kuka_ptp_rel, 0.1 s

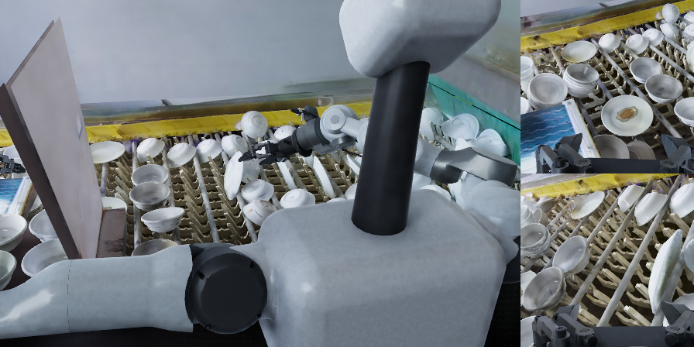R joints 12 52 -38 79 109 -38 16, 725 -6 140, 58 61 -53, 44 -79 -43, 89. L joints 85 8 -71 -66 -51 35 66, 535 571 294, 70 -39 -60, -49 -87 -1, 89. Camera -518 304 783, 85 -23 -47, -26 -96 0

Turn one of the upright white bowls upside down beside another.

R: PTP_REL {A1 0.08, A2 3.22, A3 -0.54, A4 -0.15, A5 2.04, A6 -0.12, A7 3.39}
L: GRIP(88.8)
